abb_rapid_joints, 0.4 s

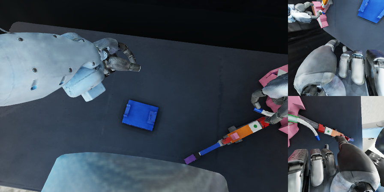R joints 145 -28 -100 93 -63 -4 27, 388 -356 136, -38 -7 -92, -91 -16 39, 40, tips -56 -69 199, -53 -116 200, -27 -76 98, -7 -80 92, 11 -87 83. L joints 143 -10 -68 103 25 -13 -7, 483 22 218, -7 -67 -74, 73 47 -50, 22, tips -46 81 195, -45 111 195, -22 76 100, -3 78 94, 16 85 83. Camera 201 -15 773, 33 2 -94, 5 -100 0
T_ROB_R: MoveAbsJ [144.8,-28.4,-99.9,93.1,-63.1,-4.5,26.6], vmax, fine, tool0;
T_ROB_R: g_MoveTo 39.9;
T_ROB_R: Set_thumb [-55.9,-68.6,199.2];
T_ROB_R: Set_index [-52.7,-115.9,199.8];
T_ROB_R: Set_middle [-27.3,-75.6,98.1];
T_ROB_R: Set_ring [-7.1,-79.8,92.3];
T_ROB_R: Set_little [10.6,-87.4,83.4];
T_ROB_L: MoveAbsJ [142.8,-10.2,-67.5,102.8,25.3,-12.6,-6.6], vmax, fine, tool0;
T_ROB_L: g_MoveTo 22.3;
T_ROB_L: Set_thumb [-46.3,80.6,195.4];
T_ROB_L: Set_index [-45.4,110.8,195.2];
T_ROB_L: Set_middle [-22.1,75.8,99.6];
T_ROB_L: Set_ring [-2.7,77.8,94.5];
T_ROB_L: Set_little [15.8,84.7,83.4];

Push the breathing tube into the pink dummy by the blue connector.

T_ROB_R: MoveAbsJ [129.4,-16.6,-93.7,73.0,-49.0,26.1,20.0], vmax, fine, tool0;
T_ROB_R: g_MoveTo 28.0;
T_ROB_R: Set_thumb [-53.1,-74.9,197.4];
T_ROB_R: Set_index [-50.0,-109.9,198.1];
T_ROB_L: g_MoveTo 24.3;
T_ROB_L: Set_thumb [-46.2,80.7,195.4];
